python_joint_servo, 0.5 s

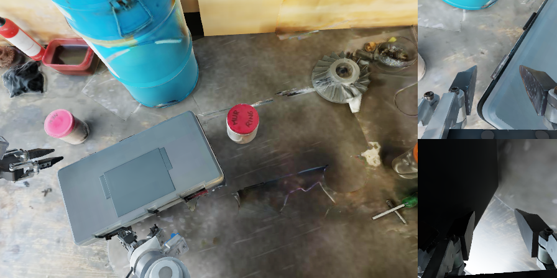R joints -72 69 -20 94 124 0 32, 221 126 76, 21 67 -71, -78 -32 -54, 44. L joints -27 -14 106 -103 -87 6 9, 432 262 244, 44 -49 -75, -50 -83 25, 45. Camera 293 -206 837, 29 10 -95, 2 -99 -10
right.servo_j([-1.254, 1.203, -0.347, 1.645, 2.158, 0.005, 0.557])
right.gripper.move(0.044)
left.servo_j([-0.474, -0.242, 1.845, -1.794, -1.517, 0.106, 0.159])
left.gripper.move(0.045)

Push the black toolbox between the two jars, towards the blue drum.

right.servo_j([-1.232, 1.259, -0.321, 1.625, 2.193, 0.041, 0.503])
right.gripper.move(0.046)
left.servo_j([-0.461, -0.115, 1.872, -1.783, -1.479, 0.043, 0.189])
left.gripper.move(0.046)
